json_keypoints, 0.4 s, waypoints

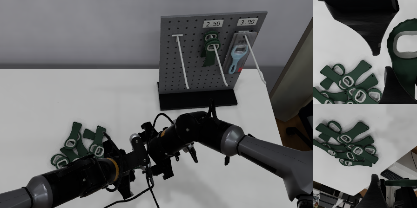R 249 50 192, 0 52 -85, -88 -40 -24, 59. L 234 91 174, 38 -23 -89, -88 -40 -27, 30. Camera 7 23 844, 53 -1 -84, -1 -100 1
{"right": {"points": [249.2, -12.5, 294.1, 284.0, 65.8, 201.4, 214.3, 34.5, 182.2]}, "left": {"points": [188.3, 119.3, 281.2, 212.4, 81.4, 167.2, 255.9, 101.1, 180.6]}}

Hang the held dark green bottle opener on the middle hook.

{"right": {"points": [248.7, -10.0, 291.9, 282.3, 68.0, 199.1, 215.7, 38.0, 180.4]}, "left": {"points": [188.4, 119.4, 281.2, 218.5, 84.3, 169.0, 250.2, 98.5, 178.9]}}
